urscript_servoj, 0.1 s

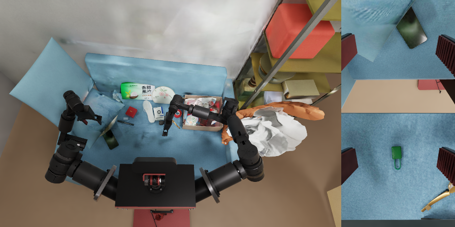R joints -28 77 34 -72 62 78 -17, 405 -15 81, 2 17 -99, 100 -6 1, 86. L joints 51 73 -96 -114 -47 142 -49, 373 457 255, 0 -3 -100, 0 -100 3, 86. Camera -178 -43 1491, 46 -1 -89, 0 -100 2
servoj([-0.4940, 1.3439, 0.5871, -1.2525, 1.0876, 1.3653, -0.2985]) # right
rq_move(0) # right
servoj([0.8937, 1.2702, -1.6800, -1.9812, -0.8257, 2.4707, -0.8519]) # left
rq_move(0) # left

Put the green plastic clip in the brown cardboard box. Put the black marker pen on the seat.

servoj([-0.4896, 1.3475, 0.5582, -1.2614, 1.0837, 1.3419, -0.2904]) # right
servoj([0.8884, 1.2672, -1.6815, -1.9778, -0.8277, 2.4718, -0.8503]) # left
